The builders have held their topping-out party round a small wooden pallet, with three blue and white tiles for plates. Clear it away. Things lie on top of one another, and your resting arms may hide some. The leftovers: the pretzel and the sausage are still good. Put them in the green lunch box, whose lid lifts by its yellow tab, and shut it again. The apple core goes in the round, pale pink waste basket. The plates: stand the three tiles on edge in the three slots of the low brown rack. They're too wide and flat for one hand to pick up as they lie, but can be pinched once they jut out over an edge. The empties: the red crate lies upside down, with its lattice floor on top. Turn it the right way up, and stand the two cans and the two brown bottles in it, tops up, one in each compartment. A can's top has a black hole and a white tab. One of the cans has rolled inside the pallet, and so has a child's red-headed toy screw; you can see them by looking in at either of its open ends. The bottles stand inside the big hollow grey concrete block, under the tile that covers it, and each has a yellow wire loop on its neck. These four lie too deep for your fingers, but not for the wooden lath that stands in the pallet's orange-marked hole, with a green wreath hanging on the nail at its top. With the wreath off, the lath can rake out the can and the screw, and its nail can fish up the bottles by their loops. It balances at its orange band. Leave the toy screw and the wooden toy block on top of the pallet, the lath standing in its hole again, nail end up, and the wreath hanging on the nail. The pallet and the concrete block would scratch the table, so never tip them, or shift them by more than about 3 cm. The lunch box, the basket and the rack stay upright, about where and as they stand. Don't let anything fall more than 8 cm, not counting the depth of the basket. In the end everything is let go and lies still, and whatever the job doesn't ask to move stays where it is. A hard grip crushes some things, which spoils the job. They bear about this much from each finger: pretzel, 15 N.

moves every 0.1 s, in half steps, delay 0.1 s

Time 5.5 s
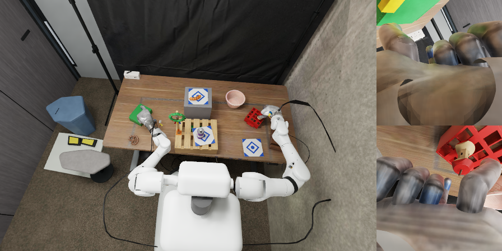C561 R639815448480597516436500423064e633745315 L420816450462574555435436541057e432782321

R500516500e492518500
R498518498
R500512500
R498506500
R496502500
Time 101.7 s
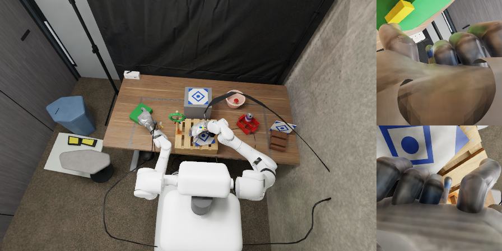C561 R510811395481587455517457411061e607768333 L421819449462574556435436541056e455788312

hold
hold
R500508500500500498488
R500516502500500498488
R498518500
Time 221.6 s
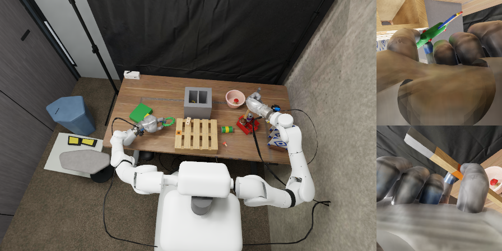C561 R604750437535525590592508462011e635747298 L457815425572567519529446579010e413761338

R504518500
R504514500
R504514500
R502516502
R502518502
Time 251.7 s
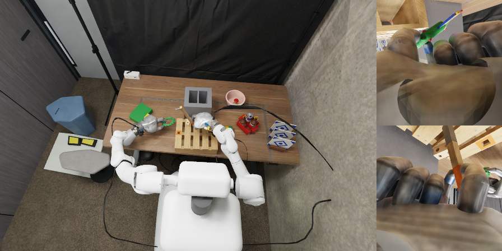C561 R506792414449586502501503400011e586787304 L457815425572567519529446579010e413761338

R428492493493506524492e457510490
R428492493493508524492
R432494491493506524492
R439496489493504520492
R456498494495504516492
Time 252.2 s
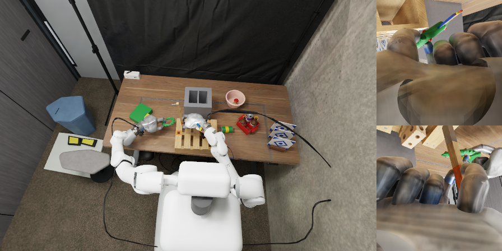C561 R488790412431573501495497400011e575790301 L457815425572567519529446579010e413761338

R474510497498502510492
R488522497
R496526498
R496520498498500502492
R496518498
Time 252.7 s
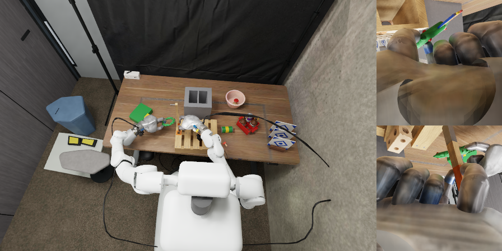C561 R485794412429570501494496400011e572790298 L457815425572567519529446579010e413761338

R498516498
R496514498
R496516498500502502492
R498512498
R498506498
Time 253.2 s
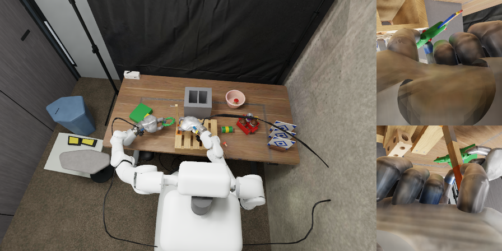C561 R484798412429570502494496400011e572790297 L457815425572567519529446579010e413761338

hold
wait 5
R500504500
R500508500498502502492
R502516500
R502518498
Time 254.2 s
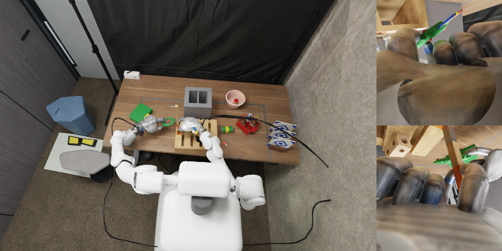C561 R484799412428569502493495400011e572790297 L457815425572567519529446579010e413761338

R502520500
R502520500
R504520500
R504520498
R502522498
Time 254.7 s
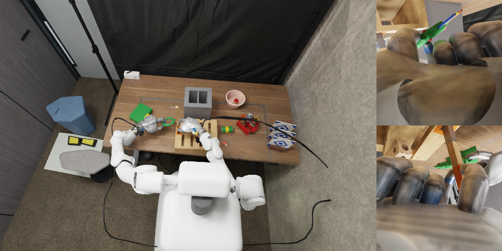C561 R484801412427569502493496400011e572790296 L457815425572567519529446579010e413761338

R502526498
R504530498
R506532498
R508538498
R508536498
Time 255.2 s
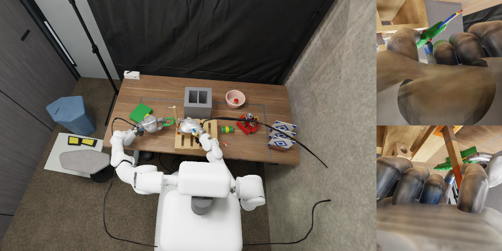C561 R483805412427568502493496400011e573790296 L457815425572567519529446579010e413761338

R506528498
R506526498
R506526500
R506526500
R506522500
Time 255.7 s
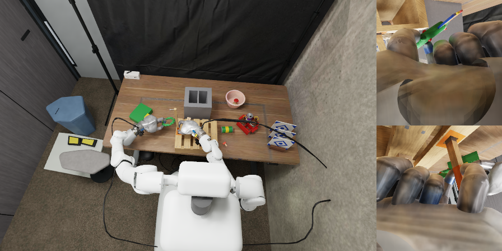C561 R483809412427569502493496400011e573790295 L457815425572567519529446579010e413761338

R506516498
R506514498
R506512498
R504512498
R504512498
R504510500
R504510500
R504508500
R504508500
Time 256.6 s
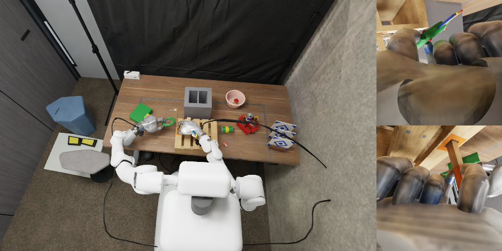C561 R484810412427569502493495400011e573790295 L457815425572567519529446579010e413761338

R502504500
hold
R502500500500500500536
R502500500500500500536
R500498500500500500522
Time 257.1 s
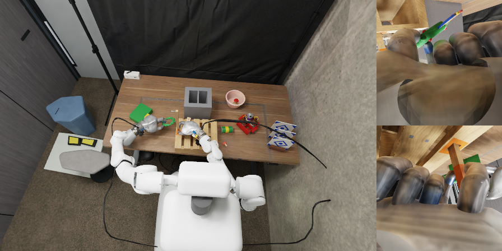C561 R485812412428570502492494400041e573790295 L457815425572567519529446579010e413761338

R494492500
R494492500
R496492500
R498492502
R498494502
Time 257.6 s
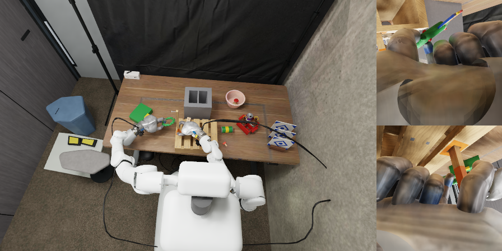C561 R484812412428570502493494400042e573790295 L457815425572567519529446579010e413761338

R498496500
hold
hold
hold
hold
R516484499500500500513 L504490496500496494493
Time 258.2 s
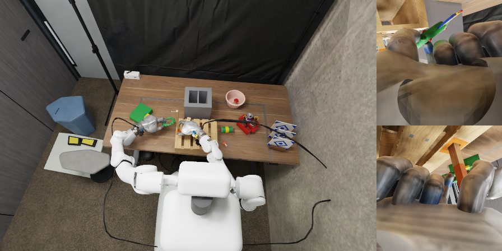C561 R484810412428569501493495400045e574790295 L457814425572566520528446579010e413763335

R532468498500500500513 L508480492499492488493
R558468501496502498506 L509476484497488484493
R572476503490504498500 L511476479495488480493
R576480504490506498500 L513480475495490480493
R576496504486506499500 L513480477497488482493
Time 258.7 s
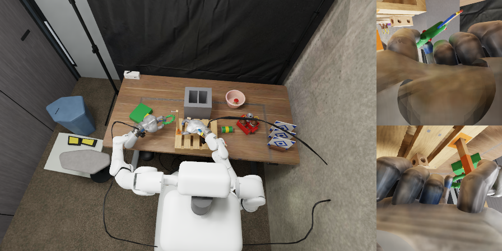C561 R496804411428569498492489401054e578790294 L459807423579556525513444582010e411767325

R578512502480506499500 L513476479497488480493e485512437
R582520504480508497500 L515478475495490480493e485506441
R552510505488506497500 L513500477496496492493
R550510504490508496500 L513494477498496490493
R562512499488508497500 L507474486497492482493
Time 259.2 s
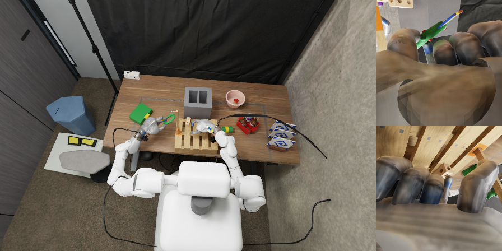C561 R512807411429569491487474404054e583789294 L462800420584543532496445583010e410770313

R580518500486510495500e534494496 L511470481497492478493
R552512501492508496500 L509488484497496488493
R552510499498510492500 L507486486499496488493
R562512495498512490500 L505472488499492482493
R578518494495516488500 L507466484499492478493
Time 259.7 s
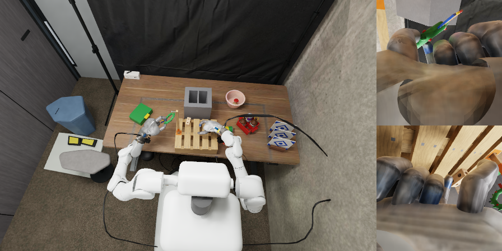C561 R528810411432573494476470408054e587788291 L463793417588530537483447583010e411772305

R548512496498510494500 L507484486499496486493
R548510494502512492500 L505482488499496486493
R564512491505516486500 L503470488499494480493
R572514489505518484500 L505466484499494476493
R569514487507520486500 L505468482499494476493
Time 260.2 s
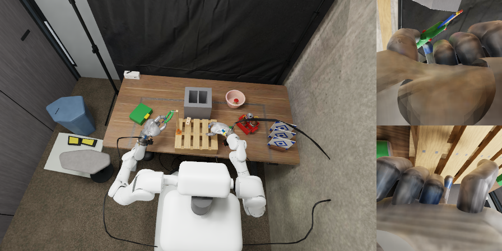C561 R541813410439579503463475410054e590786284 L464787414590517541472451583010e413774299

R572514489509520484500 L505464482501492476493
R563516485505518486500e514488457 L505468482501494478493
R563516487505518486500 L505468482499494476493
R569516487509520484500 L503464482499492474493
R559518485507518486500 L505466482499492478493
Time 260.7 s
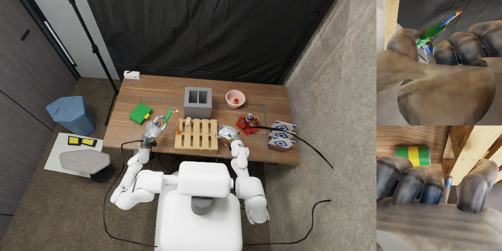C561 R559816407454586521444490418054e590784273 L465777410588497547456460580010e417776291

R551532480505524488500 L505462482497490474493
R545540478508530490500 L505454480497488470493
R521538477502520496500 L507470482497494480493
R507542478500516500500 L505474484497494482493
R509536484504520500500 L503472488495492482493
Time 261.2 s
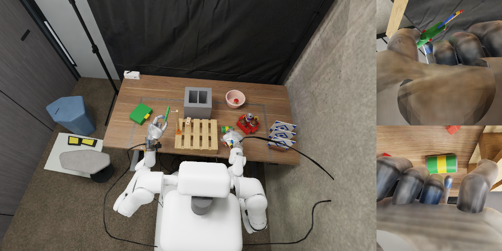C561 R567821405464587534430498429054e585783265 L465769407583483553444470578010e421778283

R505544478500520500500 L505470486497492482493
R501534482500514500500 L505480488497494486493
R499522488500510500500 L504484490497494486493
R502518492500508500500 L504484492497496488493
R502514494 L504484492498496490493
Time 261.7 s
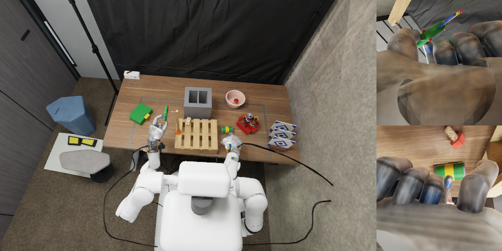C561 R568828402468586539421499438054e577783262 L466763405577474558437480575010e425778277

R504514492500504498500 L502486494498496490493
R504514494500506498500 L502486492498496490493
R502514492498506500500 L504486492498496490493
R502512494500506500500 L502486494498496490493
R504508496 L502492496498498494493
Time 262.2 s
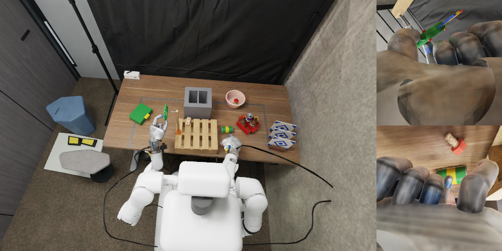C561 R569829401470586541419500442054e575783261 L466760404573470561433486573010e427779274

R502508496
R502506498
R502504498
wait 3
L510502500502498500493
L520502499504494502493
L536502500504494502493
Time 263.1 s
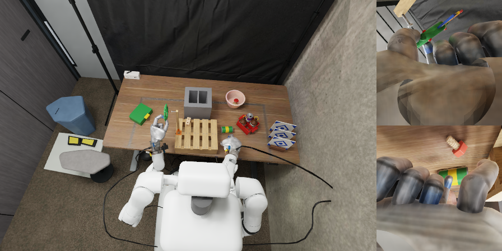C561 R569830400470586541418500442054e574783261 L469760403572469562432485571010e430779273

L540500502504494500493
L528500501e542514498
L524500503e540510494
L522502501
L520502501
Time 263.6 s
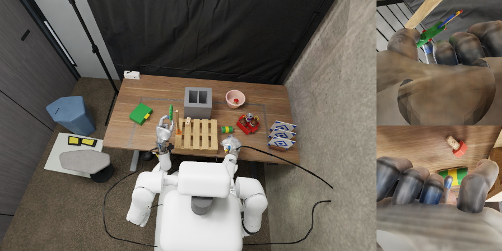C561 R569830400471586541418500442054e574783261 L477760403570468564430484569010e438782273

L518502501
L512500501
L508508502e520504497
L504514502e520504497
L498516502
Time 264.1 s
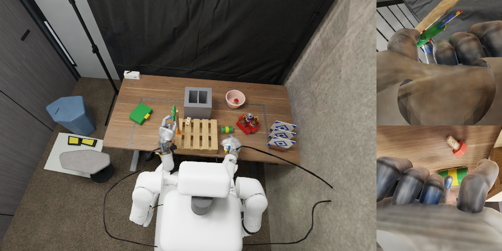C561 R569830400471586541418500442054e574783261 L480762403570468564430484569010e442783273

L498514502
L500508500
hold
hold
hold
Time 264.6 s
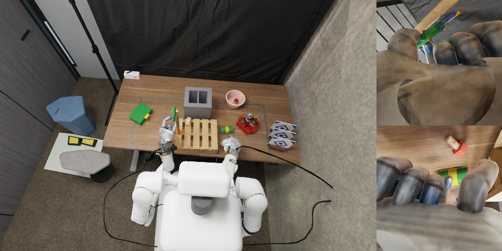C561 R569830400471586541418500442054e574783261 L480763403570468564430484569010e443784273

hold
L500500500500500502536
L500500500500500500536
L498500500500500500525
hold
hold
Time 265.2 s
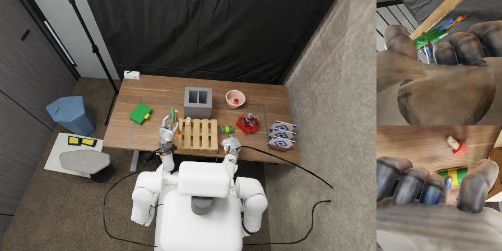C561 R569830400471586541418500442054e574783261 L480763403570468564430484569041e443784273

hold
hold
hold
hold
hold
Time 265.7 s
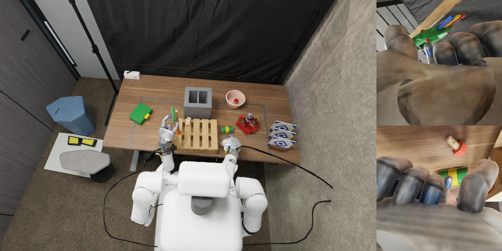C561 R569830400471586541418500442054e574783261 L479763403570468564430484569041e443784273

hold
hold
hold
hold
hold
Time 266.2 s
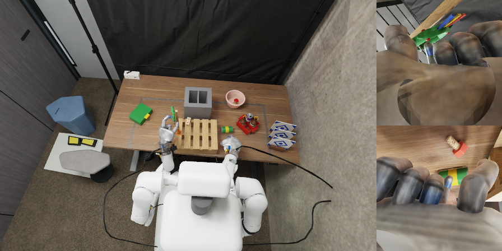C561 R569830400471586541418500442054e574783261 L479763403570468564430484569041e443784273

hold
hold
hold
hold
hold
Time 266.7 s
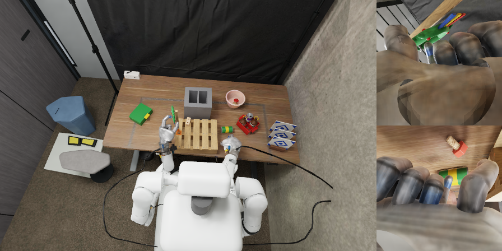C561 R569830400471586541418500442054e574783261 L479763403570468564430484569041e443784273

hold
hold
hold
hold
hold
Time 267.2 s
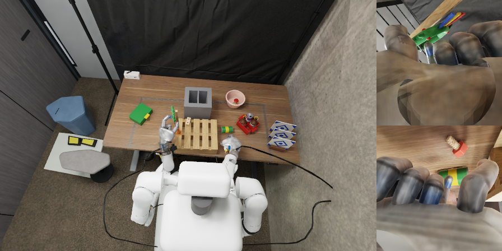C561 R569830400471586541418500442054e574783261 L479763403570468564430484569041e443784273

hold
hold
hold
hold
hold
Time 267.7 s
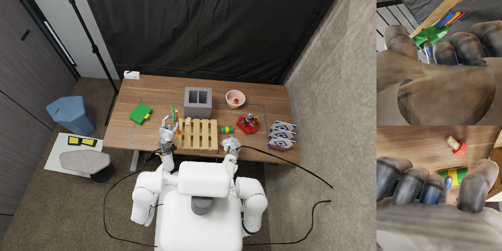C561 R569830400471586541418500442054e574783261 L479763403570468564430484569041e443784273

hold
hold
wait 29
R500516500
R500532500
R500538498
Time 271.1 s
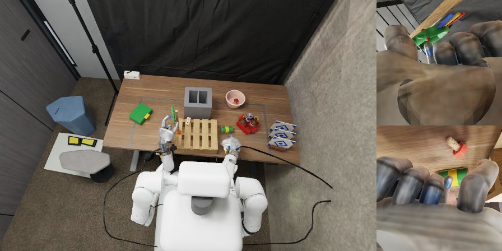C561 R569834400471586541418500442054e574783261 L479763403570468564430484569041e443784273

R500530500
R500524500
R500518502
R500516502498500500500
R500514502
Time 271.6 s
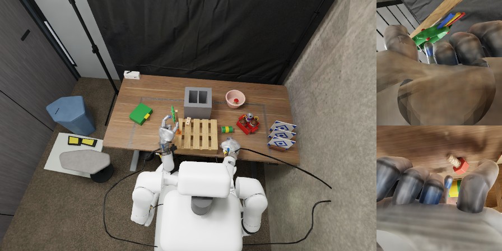C561 R569840400471587540418499442054e573783261 L479763403570468564430484569041e443784273

R500514502
R500514502
R500508504
R500502504
hold
